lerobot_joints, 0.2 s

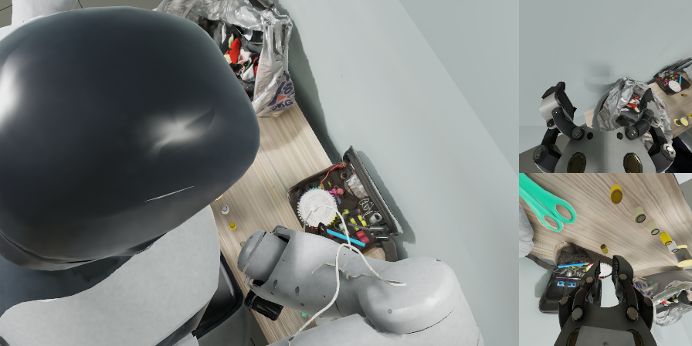R joints 26 -84 -62 -128 -114 -35 19, 239 -77 66, 22 15 -96, -56 83 0, 20. L joints 96 -73 -147 -118 15 -50 -72, 353 438 329, 88 -38 -30, -39 -92 1, 121. Camera 122 -185 1204, 12 22 -97, 88 -47 0
{"right_j1.pos": 26.4, "right_j2.pos": -83.8, "right_j3.pos": -61.7, "right_j4.pos": -128.3, "right_j5.pos": -113.6, "right_j6.pos": -35.3, "right_j7.pos": 18.7, "right_grip.pos": 17, "left_j1.pos": 96.4, "left_j2.pos": -73.4, "left_j3.pos": -146.8, "left_j4.pos": -118.2, "left_j5.pos": 15.0, "left_j6.pos": -50.3, "left_j7.pos": -71.9, "left_grip.pos": 100}

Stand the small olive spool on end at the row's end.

{"right_j1.pos": 29.8, "right_j2.pos": -87.1, "right_j3.pos": -68.6, "right_j4.pos": -128.4, "right_j5.pos": -128.8, "right_j6.pos": -27.8, "right_j7.pos": 17.0, "right_grip.pos": 17, "left_j1.pos": 96.4, "left_j2.pos": -73.4, "left_j3.pos": -146.8, "left_j4.pos": -118.2, "left_j5.pos": 15.0, "left_j6.pos": -50.3, "left_j7.pos": -71.9, "left_grip.pos": 100}
